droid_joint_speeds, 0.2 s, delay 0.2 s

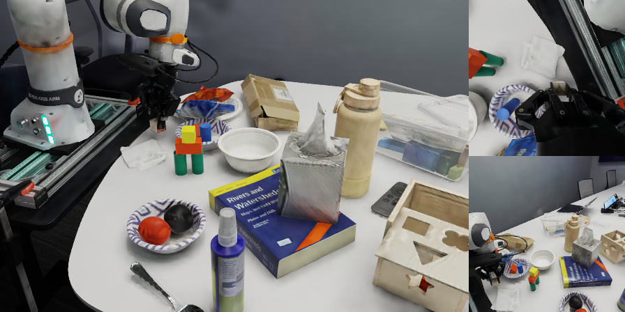R joints 37 -1 -3 -173 -22 158 -8, 194 122 48, -12 -24 -96, -89 46 -1, 31. Camera 689 -820 577, -24 82 -52, 96 28 0

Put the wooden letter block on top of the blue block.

[-0.28, -0.18, -0.24, 0.32, 0.15, -0.50, -0.01, 1.00]
